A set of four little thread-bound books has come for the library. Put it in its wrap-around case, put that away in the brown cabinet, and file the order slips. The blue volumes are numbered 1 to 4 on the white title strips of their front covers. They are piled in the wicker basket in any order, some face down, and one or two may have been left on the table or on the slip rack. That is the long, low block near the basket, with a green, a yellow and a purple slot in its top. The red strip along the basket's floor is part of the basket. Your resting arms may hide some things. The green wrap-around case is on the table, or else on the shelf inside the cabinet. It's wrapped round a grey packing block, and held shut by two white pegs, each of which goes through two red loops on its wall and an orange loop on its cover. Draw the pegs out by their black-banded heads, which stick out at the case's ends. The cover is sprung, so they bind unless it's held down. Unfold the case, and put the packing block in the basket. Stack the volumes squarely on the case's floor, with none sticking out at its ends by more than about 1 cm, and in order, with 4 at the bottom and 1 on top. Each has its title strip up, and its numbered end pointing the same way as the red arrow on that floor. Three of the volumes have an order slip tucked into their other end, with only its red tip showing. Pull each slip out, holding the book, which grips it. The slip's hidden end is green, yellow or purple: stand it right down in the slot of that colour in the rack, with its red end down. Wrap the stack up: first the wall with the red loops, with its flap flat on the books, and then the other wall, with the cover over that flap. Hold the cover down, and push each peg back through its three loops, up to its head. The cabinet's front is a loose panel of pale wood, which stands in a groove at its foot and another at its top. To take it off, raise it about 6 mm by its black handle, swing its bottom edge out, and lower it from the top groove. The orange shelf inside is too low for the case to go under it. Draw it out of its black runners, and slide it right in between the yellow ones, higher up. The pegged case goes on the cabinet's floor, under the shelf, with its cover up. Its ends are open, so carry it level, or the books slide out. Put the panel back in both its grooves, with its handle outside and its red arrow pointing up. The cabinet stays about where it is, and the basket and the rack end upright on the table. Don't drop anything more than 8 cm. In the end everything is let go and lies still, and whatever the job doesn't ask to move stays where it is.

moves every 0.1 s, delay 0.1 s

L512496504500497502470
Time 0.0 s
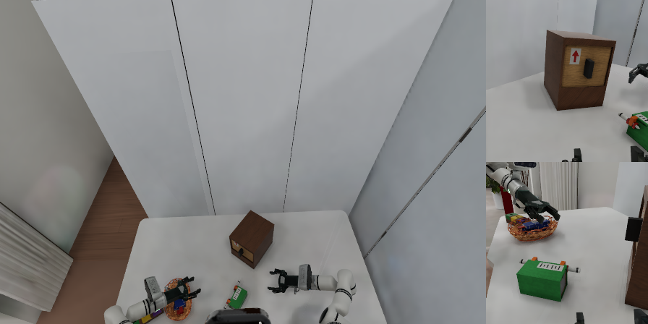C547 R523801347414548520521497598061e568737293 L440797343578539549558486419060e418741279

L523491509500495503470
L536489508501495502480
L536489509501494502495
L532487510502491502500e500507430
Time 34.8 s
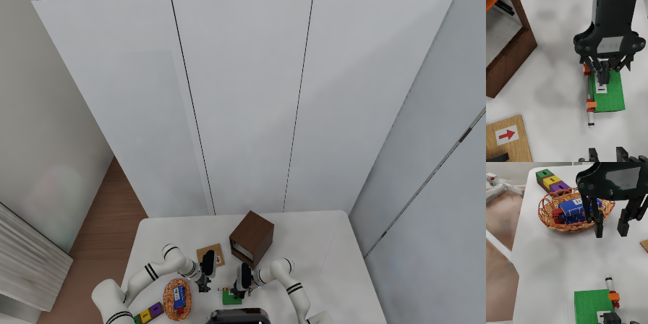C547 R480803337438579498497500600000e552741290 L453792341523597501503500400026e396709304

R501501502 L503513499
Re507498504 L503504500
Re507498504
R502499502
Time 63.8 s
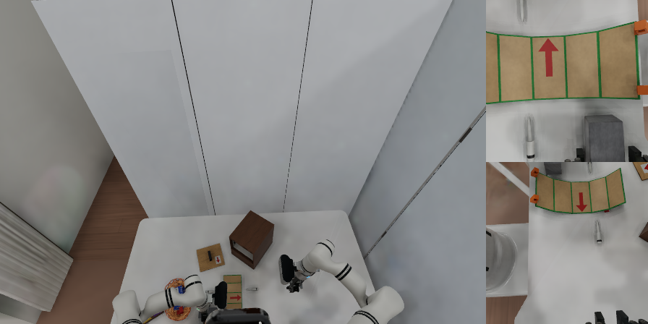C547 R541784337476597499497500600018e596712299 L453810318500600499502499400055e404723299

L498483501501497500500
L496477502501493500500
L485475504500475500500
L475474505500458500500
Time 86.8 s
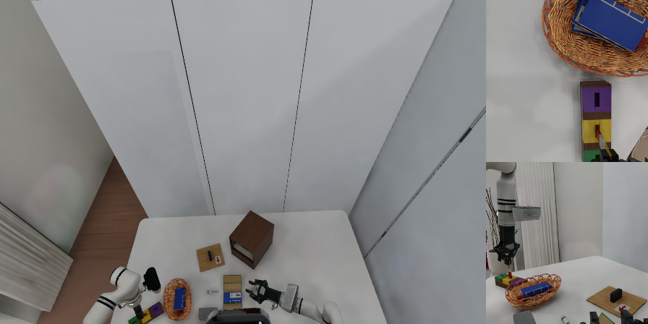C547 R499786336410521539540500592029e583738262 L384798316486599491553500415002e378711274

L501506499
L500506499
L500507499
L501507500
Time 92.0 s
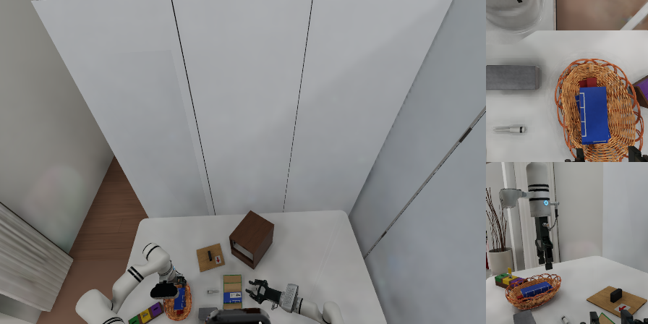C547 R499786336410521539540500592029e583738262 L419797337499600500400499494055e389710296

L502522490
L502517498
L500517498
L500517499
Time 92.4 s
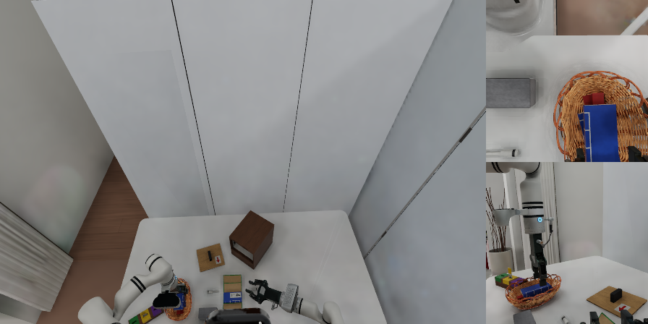C547 R499786336410521539540500592029e583738262 L420806335500600500400500494055e389715293

L500517499
L501511499500500500474
L501504499500500500474e503506498
L501500500500500500483
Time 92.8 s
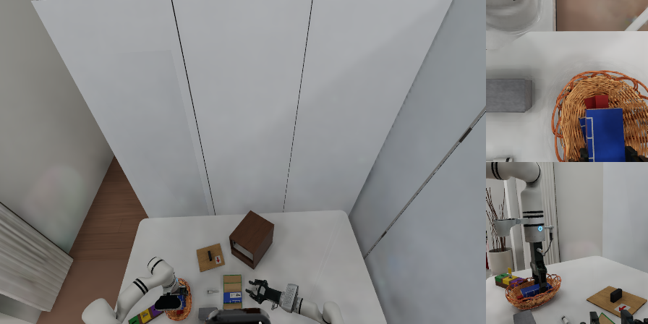C547 R499786336410521539540500592029e583738262 L420810335500600500400500494042e391717292

L500500500500500500488
L500500500500500500488
L500500500500500500488
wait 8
R503491494495496504529 L500495500
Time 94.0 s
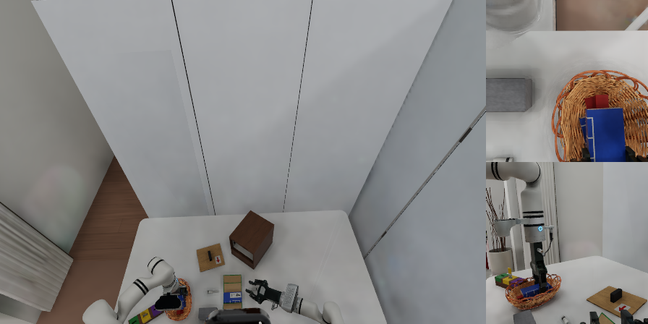C547 R499786336410521539540500592029e584737263 L420810335500600500400500494042e391717292

R506481488490492508529 L500489500
R511466481482485513518 L500486500
R514457475476480517500 L500485501
R513454476477479515500 L500480501
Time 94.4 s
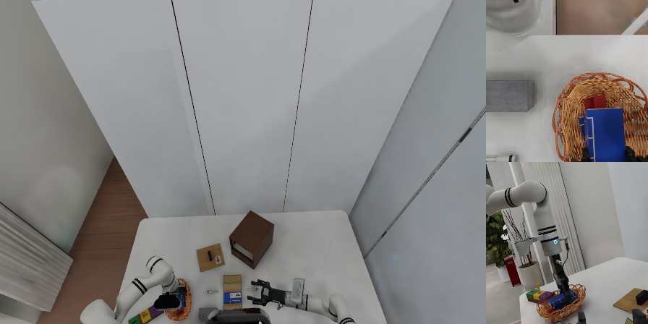C547 R503774328402511517520531593057e588734271 L420805334500600500400500494042e389715292

R508455475478479513500 L500475502500500499490
R494472485488487508500 L513468501502507489490
R483489495497495503500 L526462499504514481490
R485498499 L533464495505516475490
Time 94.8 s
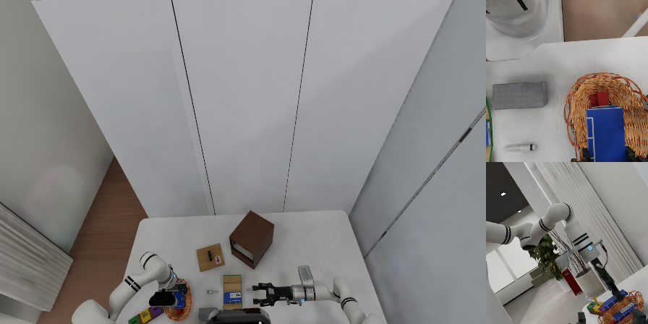C547 R502763322400501497498550587057e589730283 L426793335514599502401514505042e386712289

R494499500 L537469495505517472490
Re497503497 L538471495507516471490e496511478
L539470496509515471490e501516481
R498500498 L541471493510515471490
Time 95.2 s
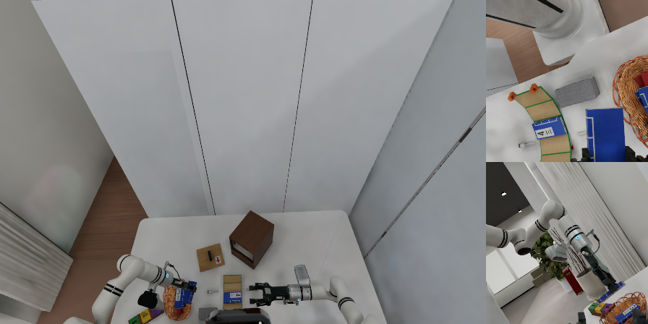C547 R501763322400501497498550587057e588731282 L442780333553585504420549535042e382714281

L541470494511514471490
L541469495513513471490
L542468495515512471490
L542468495516509470490
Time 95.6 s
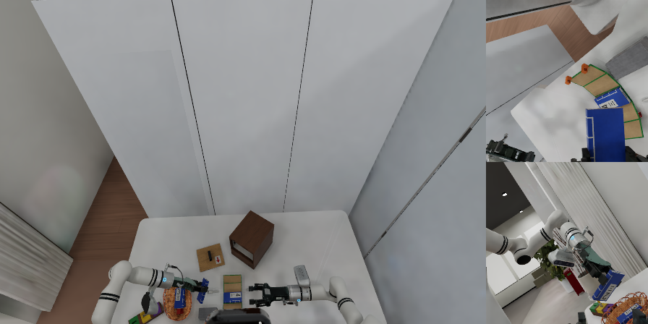C547 R500763322400500497497550587057e588731282 L458767332583556504454564561042e387722276

L542468495516508470490
L542468495517506470490
L542466496519505470490e539529503
L534473496514504476490e534522505
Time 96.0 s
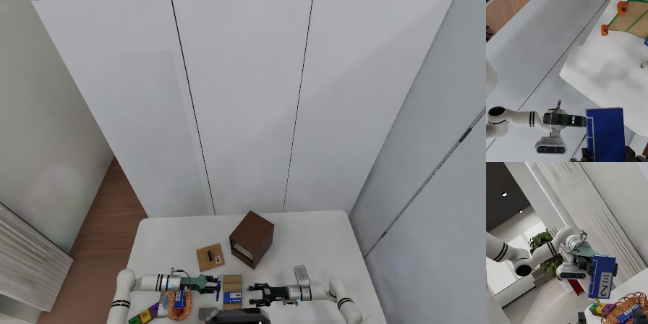C547 R500763322400501497498550587057e588731282 L474755330599516505487556582042e397732275

L527479496510504482490
L514487499505502491490
L506494500501500497490
L501498500
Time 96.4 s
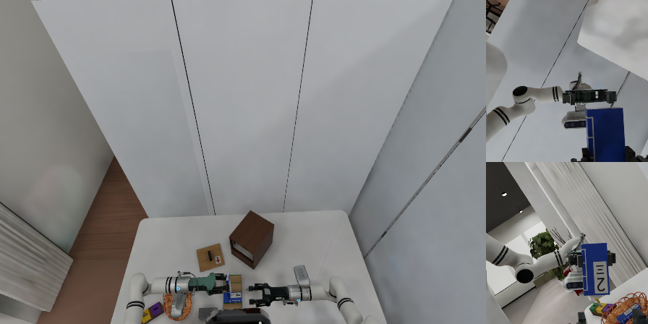C547 R500763322400501497498550587057e588731282 L481749329600500503498550587042e405737277

hold
hold
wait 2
R492495503
R484491505500501499500
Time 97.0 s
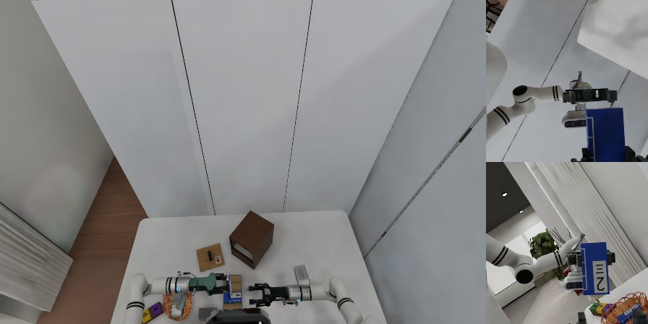C547 R499762322400500497497550586057e588731282 L481749329600500503497550587042e405737276

R472485509501501497500
R465482510501501496500
R471487509501501497500
R480496505
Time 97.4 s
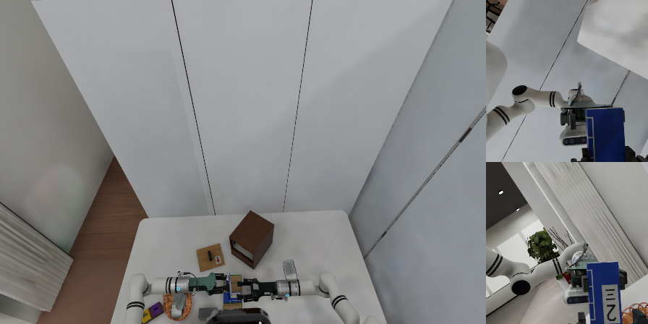C547 R487755325400503497499550586057e588731282 L481749329600500503497550587042e405737276

R484501502
R484500500
R490501501500500499472
R496500501500500499472
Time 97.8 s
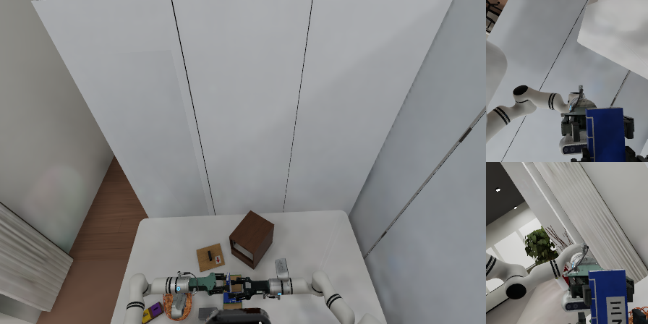C547 R481755325400504498500550586048e586732283 L481749329600500503497550587042e405737276

R500501501501500500481
R500501500501500500488
R500500500500500500488
R500500500500500500488
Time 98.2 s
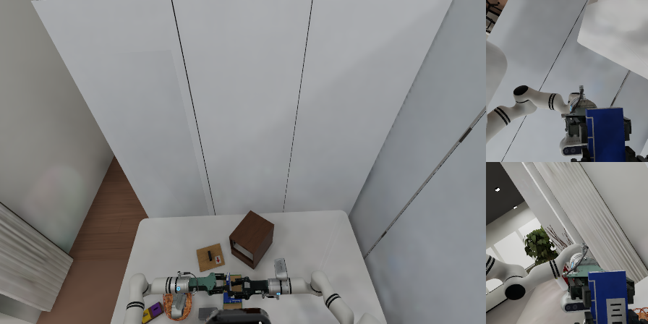C547 R481755325400504498500550587041e586732283 L481749329600500503497550587042e405737276

hold
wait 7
L500500500500500500517
L500500500500500500517
L500500500500501500513
